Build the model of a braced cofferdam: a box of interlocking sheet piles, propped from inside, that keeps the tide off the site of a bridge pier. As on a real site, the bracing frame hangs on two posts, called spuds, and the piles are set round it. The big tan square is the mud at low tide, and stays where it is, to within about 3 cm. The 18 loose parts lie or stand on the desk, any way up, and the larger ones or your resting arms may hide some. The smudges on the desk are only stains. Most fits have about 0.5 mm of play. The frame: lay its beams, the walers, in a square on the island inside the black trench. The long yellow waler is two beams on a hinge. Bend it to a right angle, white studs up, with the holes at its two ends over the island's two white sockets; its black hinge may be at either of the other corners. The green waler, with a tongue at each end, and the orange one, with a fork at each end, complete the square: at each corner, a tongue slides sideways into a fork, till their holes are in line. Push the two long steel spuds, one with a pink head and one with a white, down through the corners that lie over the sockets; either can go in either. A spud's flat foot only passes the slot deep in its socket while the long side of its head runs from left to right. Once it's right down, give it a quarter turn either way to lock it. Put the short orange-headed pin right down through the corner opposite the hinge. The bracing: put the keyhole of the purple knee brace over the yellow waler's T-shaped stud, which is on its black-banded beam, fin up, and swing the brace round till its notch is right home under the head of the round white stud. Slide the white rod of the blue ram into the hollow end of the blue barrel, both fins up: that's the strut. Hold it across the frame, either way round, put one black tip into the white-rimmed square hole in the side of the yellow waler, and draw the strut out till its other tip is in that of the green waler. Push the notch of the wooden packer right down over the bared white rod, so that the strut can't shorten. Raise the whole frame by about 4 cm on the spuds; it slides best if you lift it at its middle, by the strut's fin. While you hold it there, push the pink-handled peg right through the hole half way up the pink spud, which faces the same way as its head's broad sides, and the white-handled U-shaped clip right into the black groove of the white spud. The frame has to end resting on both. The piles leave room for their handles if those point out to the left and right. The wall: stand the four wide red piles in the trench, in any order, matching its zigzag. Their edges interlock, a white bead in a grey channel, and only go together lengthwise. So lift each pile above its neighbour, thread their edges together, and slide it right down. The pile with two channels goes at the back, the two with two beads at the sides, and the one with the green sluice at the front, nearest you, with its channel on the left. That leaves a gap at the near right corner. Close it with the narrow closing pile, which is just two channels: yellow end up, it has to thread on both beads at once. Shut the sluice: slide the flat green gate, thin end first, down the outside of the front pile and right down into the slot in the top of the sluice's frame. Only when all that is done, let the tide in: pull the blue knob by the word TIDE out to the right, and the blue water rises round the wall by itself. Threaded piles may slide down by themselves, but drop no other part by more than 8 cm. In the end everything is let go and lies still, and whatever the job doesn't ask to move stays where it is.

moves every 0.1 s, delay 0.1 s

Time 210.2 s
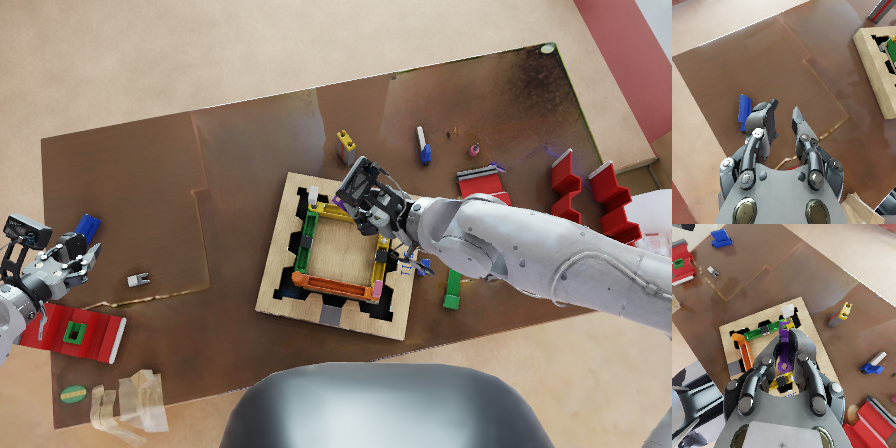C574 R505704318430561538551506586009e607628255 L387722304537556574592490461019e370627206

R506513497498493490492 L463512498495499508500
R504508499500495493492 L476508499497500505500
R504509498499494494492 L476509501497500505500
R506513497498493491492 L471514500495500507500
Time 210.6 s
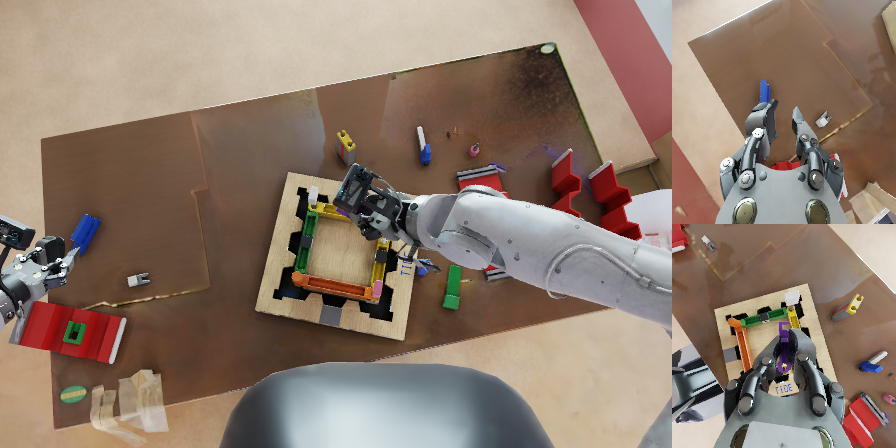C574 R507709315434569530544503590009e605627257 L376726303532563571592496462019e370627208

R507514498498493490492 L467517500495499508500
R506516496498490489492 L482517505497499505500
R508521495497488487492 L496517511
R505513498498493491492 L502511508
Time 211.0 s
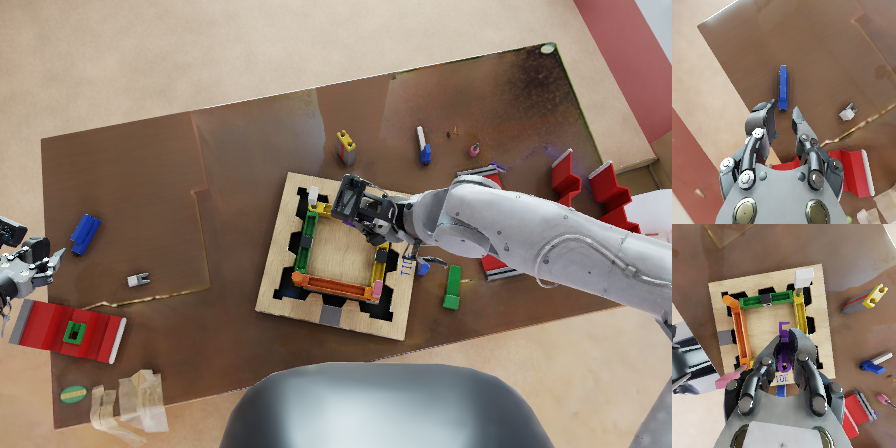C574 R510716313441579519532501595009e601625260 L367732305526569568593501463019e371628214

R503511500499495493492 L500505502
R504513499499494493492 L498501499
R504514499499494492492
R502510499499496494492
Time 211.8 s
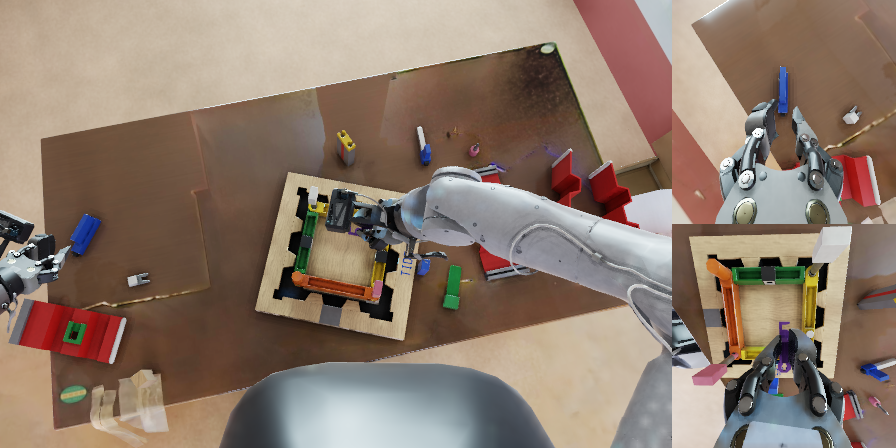C574 R512725311451587510521500598009e594626264 L367734306526569567593501463019e372629218

R500508501
R501508501
R500505501
hold
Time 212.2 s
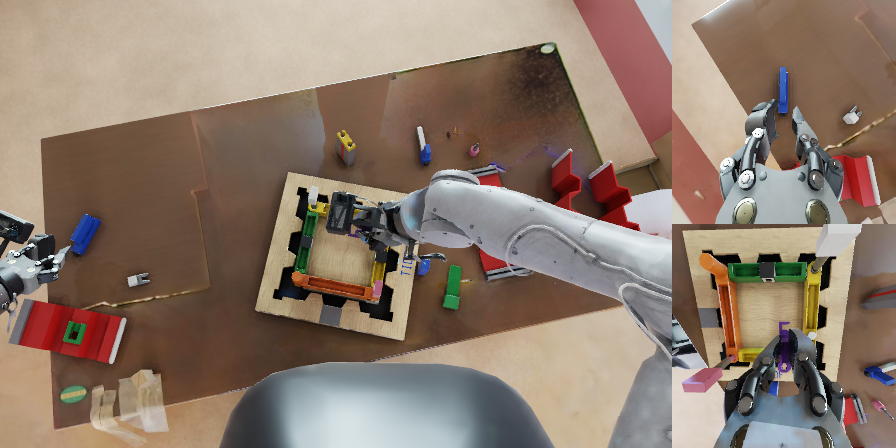C574 R512728311451587510521500598009e593628264 L367734306526569568593501463019e372629218

hold
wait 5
R500503500502499501492
R500505501505498503492
R501508499503499502492
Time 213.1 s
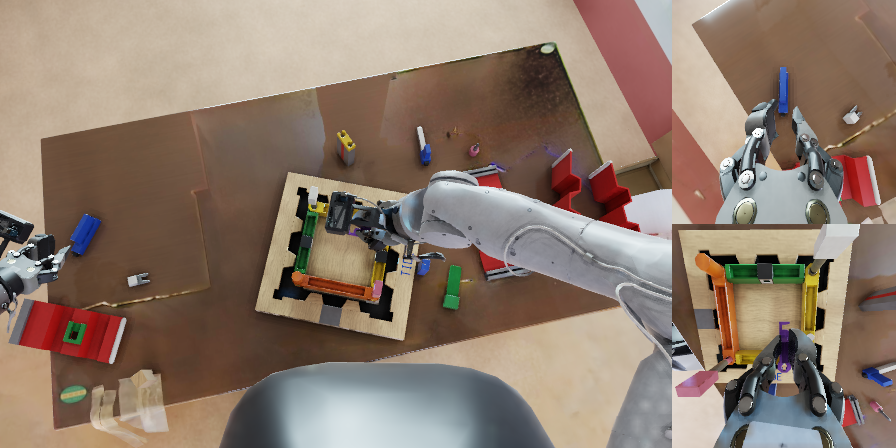C574 R511728312451586511520499598009e593628264 L367734306526569568593501463019e372629218

R502509497
R501507499
R501507500
R500508500
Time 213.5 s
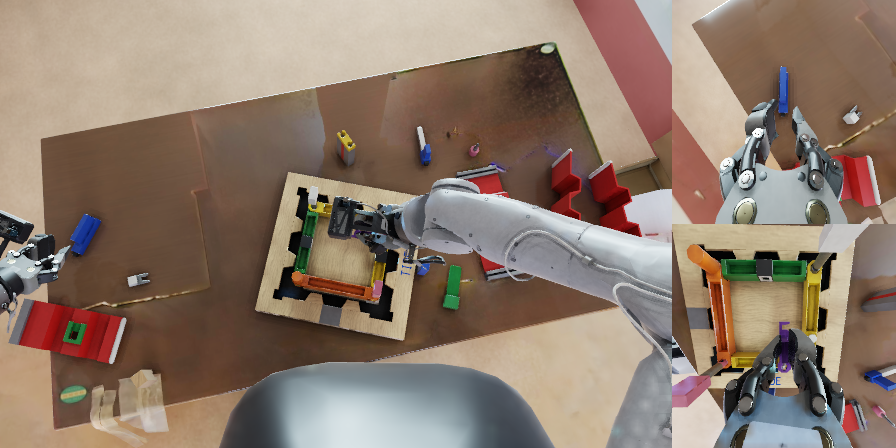C574 R512731312449585513519496598009e593630264 L367734306526569568593501463019e372629218

R500508500
R500505500
hold
hold
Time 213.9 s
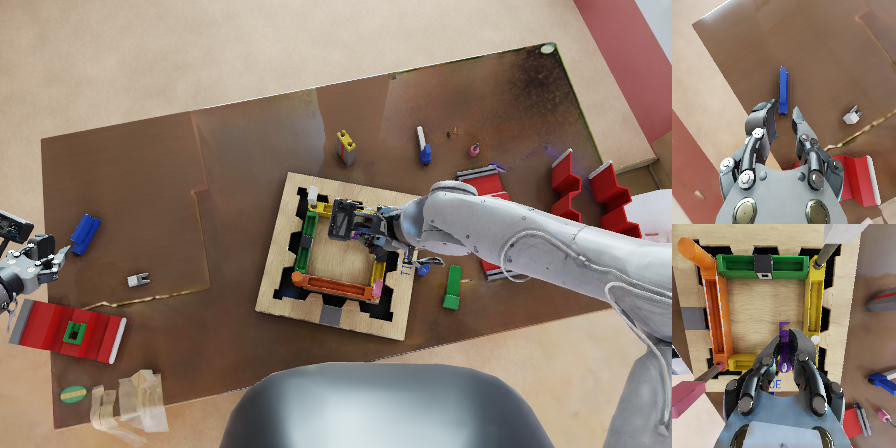C574 R512734312449585513519497598009e593631264 L367734306526569568593501463019e372629218

hold
R501499501500503501492
R501499503500506502492
R502499503500508502492
R502499503500508502492
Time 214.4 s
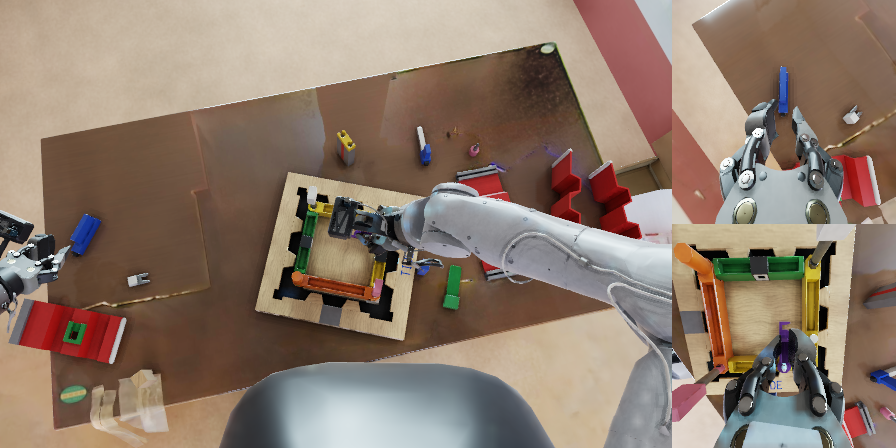C574 R512733313449584516524497597009e593632264 L367734306526569568593501463019e372629218

R502499503500508502492
R502499503500508501492
R502499503500508501492
R502498503500508501492
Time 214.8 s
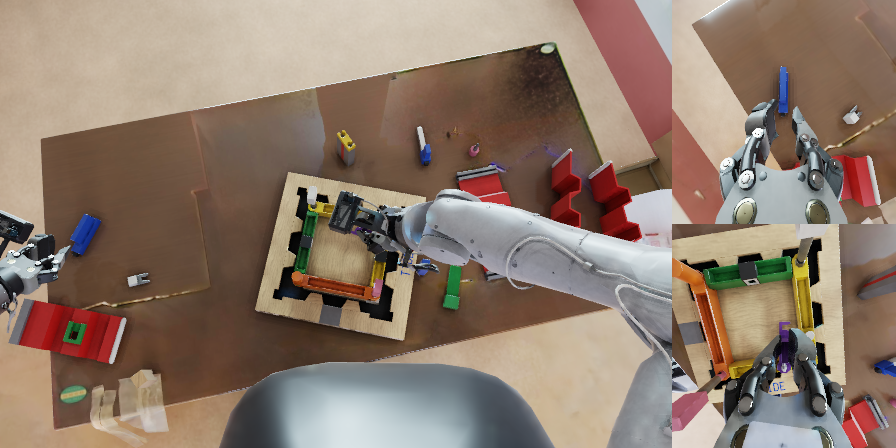C574 R512733314449583521534497594009e595632263 L367734306526569568593501463019e372629218

R502499503500508501492
R502499503500509501492
R503499504500509500492
R503499503500508500492
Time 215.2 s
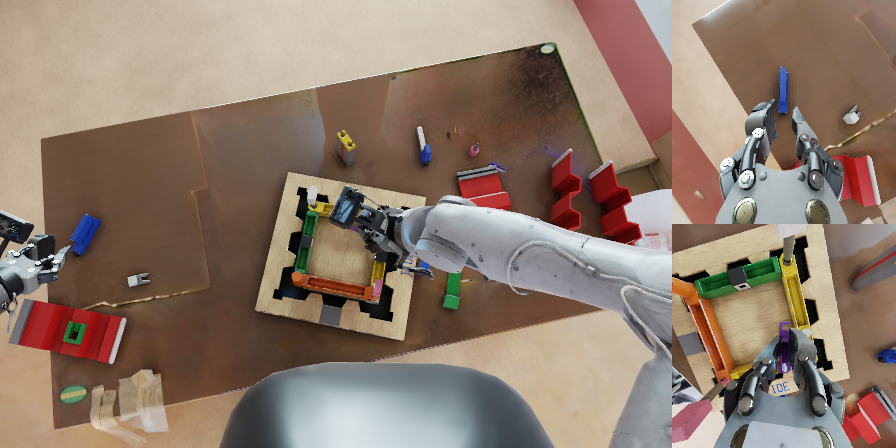C574 R513733315451583528546497589009e596633262 L367734306526569568593501463019e372629218

R502499503500508500492
R502499503500508500492
R502499503500508500492
R502499503499508500492
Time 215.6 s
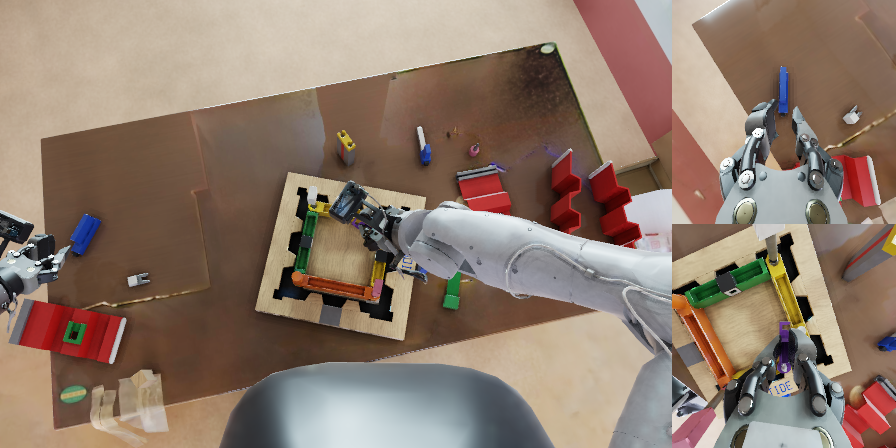C574 R514733316455583533555497583009e596634262 L367734306526569568593501463019e372629218

R502500503499508499492
R502500503498508499492
R502500503498508499492
R502500503499508499492
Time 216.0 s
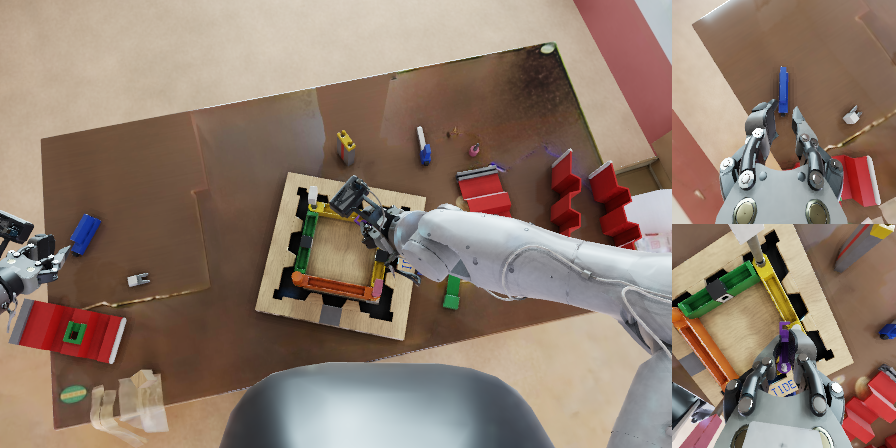C574 R515733318460584537564497577009e596635263 L367734306526569568593501463019e372629218

R502500503500508499492
R502500502500508500492
R503499502500508500492
R503499502500508500492
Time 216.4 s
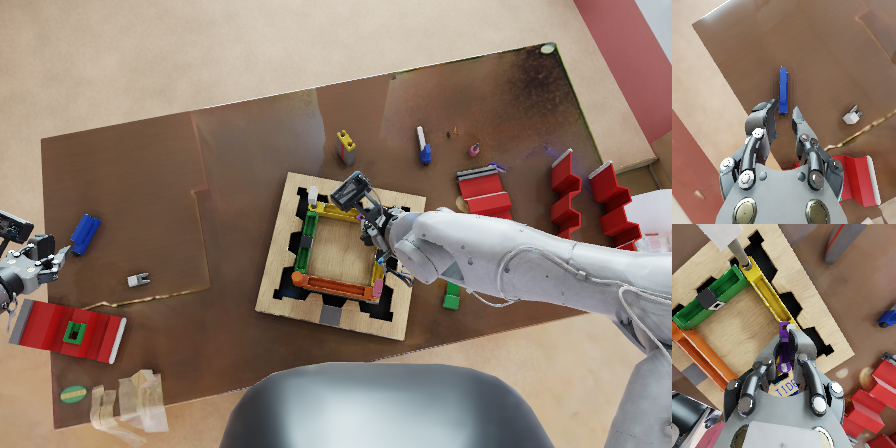C574 R516734319466585541574497567009e595636263 L367734306526569568593501463019e372629218

R503499502500508500492
R502499502500508500492
R502499502500508501492
R503499502500508501492
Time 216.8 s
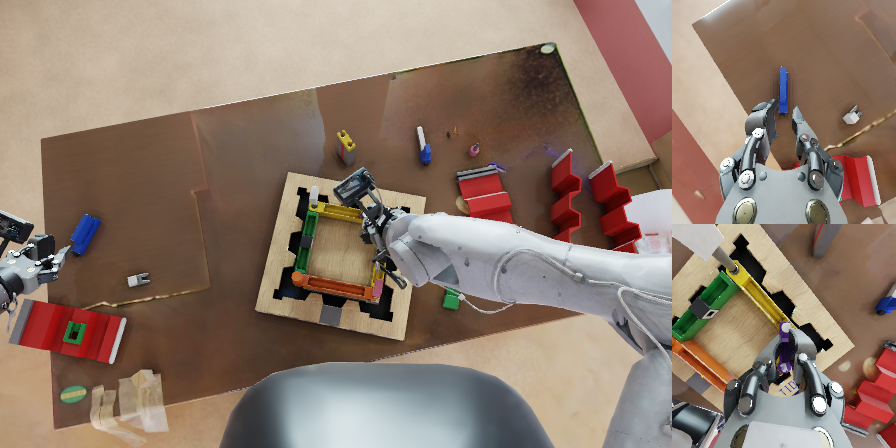C574 R517734320472585545581497558009e595637263 L367734306526569568593501463019e372629218

R501499501500504500492
hold
hold
hold
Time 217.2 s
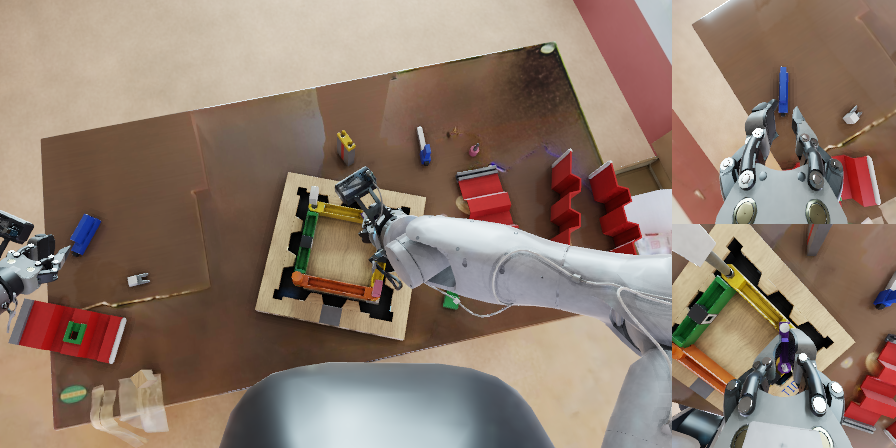C574 R517734320474585546584497554009e595638263 L367734306526569568593501463019e372629218

hold
hold
R501499501500501500514
R501499501500501500512
R500500501500500501509
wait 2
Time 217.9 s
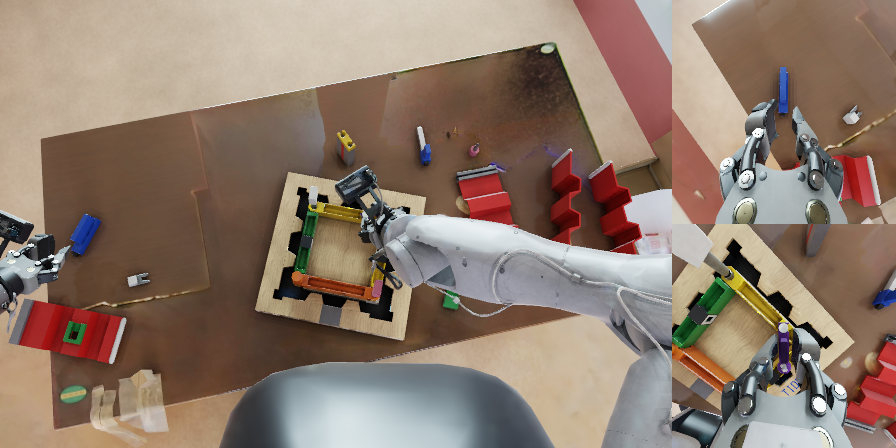C574 R517734320474585546584497554019e595638263 L367734306526569568593501463019e372629218

hold
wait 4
R503489494500500500507 L500500500500500500507
R506477488500500500507 L500500500500500500507
R508477494498506503500 L500500500500500500505
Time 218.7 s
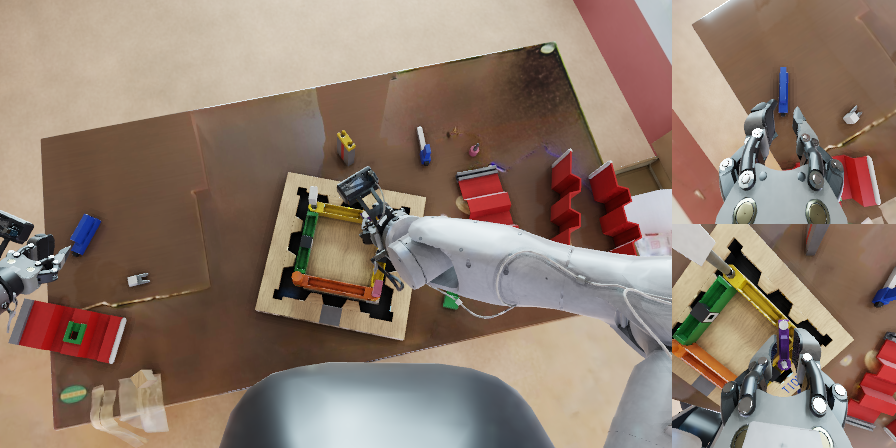C574 R518731319473585546584497554023e596637262 L367734306526569568593501463023e372629218

R510484502496512506500
R510492505496516507500
R508497504495517508500
R505500504495516508500
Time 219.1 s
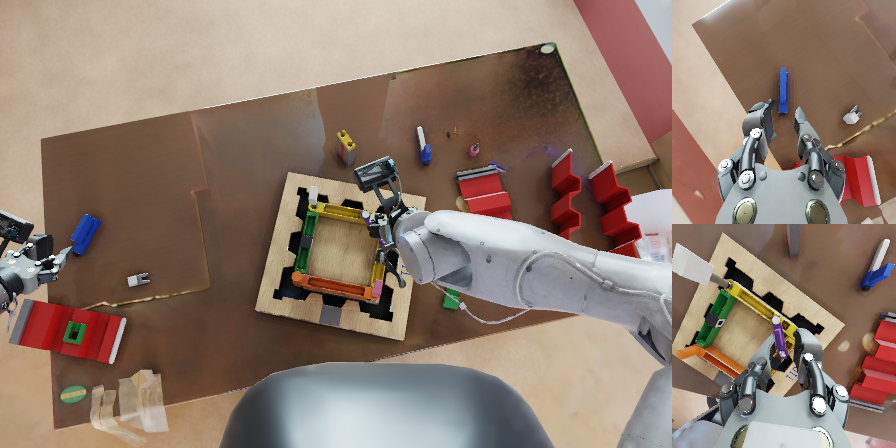C574 R522726319475585546592507538025e601637259 L367734306526569568593501463026e372629218

R507500507496517508500
R507500506495517508500
R507501505495517508500
R507500507496518508500
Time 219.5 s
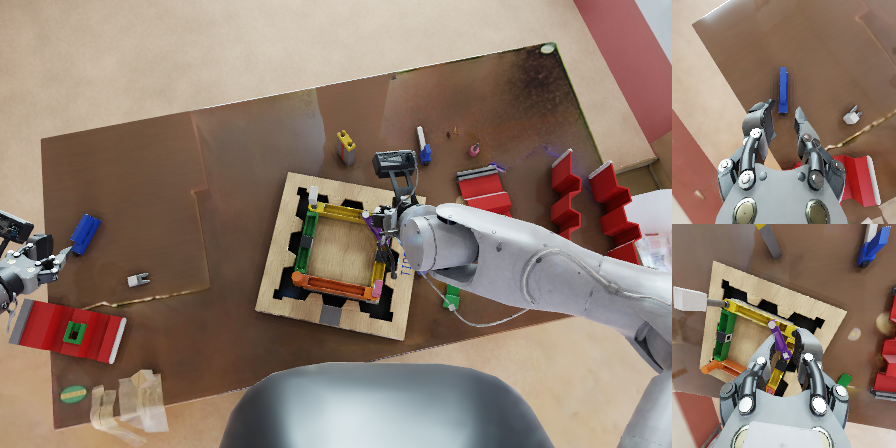C574 R524725321476586546597518517025e603641257 L367734306526569568593501463026e372629218

R507501506495518509500
R506501506495517509500e502509496
R507502506496517508500e501507497
R507501507496517507500
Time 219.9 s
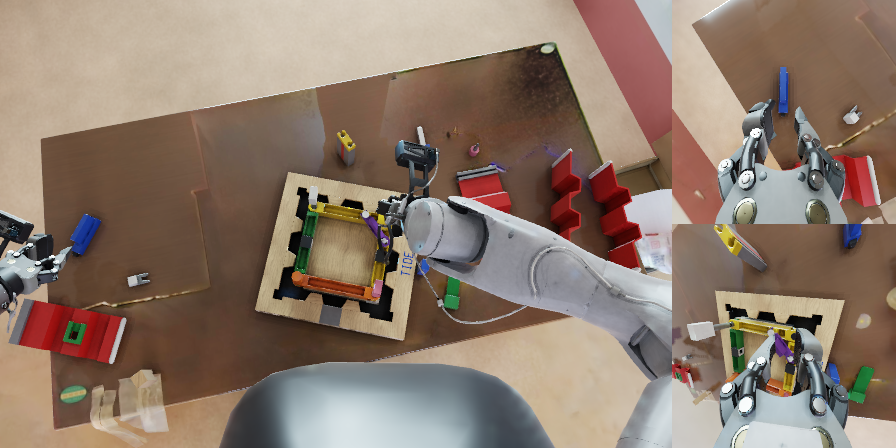C574 R527725324477586546594532487025e604647255 L367734306526569568593501463026e372629218

R507501507496517508500
R506501507496517508500
R507503505496517508500e500506498
R506502505496517509500e500502500
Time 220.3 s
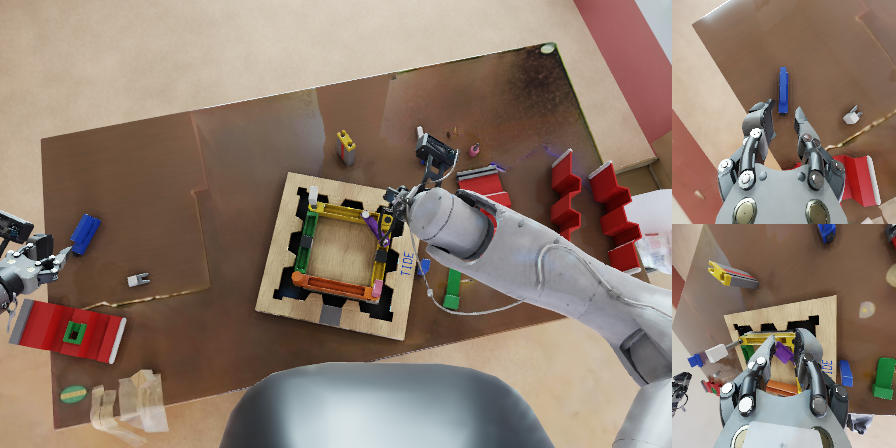C574 R529725327479586546584540463025e605652253 L367734306526569568593501463026e372629218

R508501507496517508500
R507499509497518508500
R506502506496517508500
R504503505496517508500e498498502
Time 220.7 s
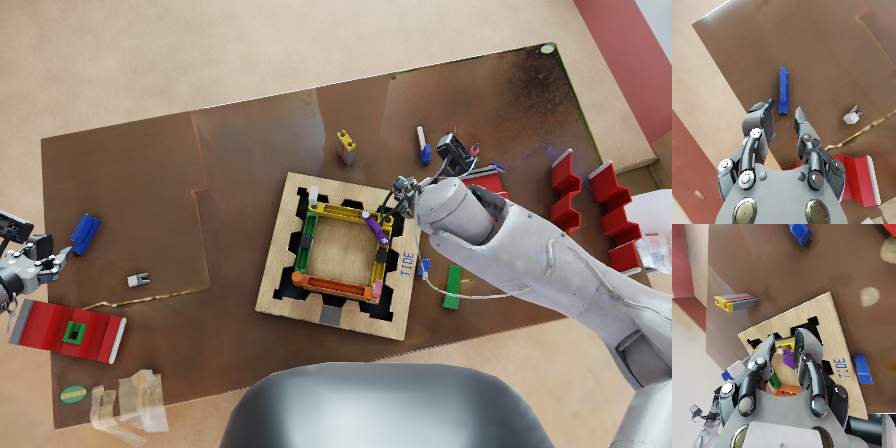C574 R532726330481586547566547441025e604655252 L367734306526569568593501463026e372629218

R504502506496517508500e498493505
R506499508497516507500
R506498509498517508500
R505500506497517508500
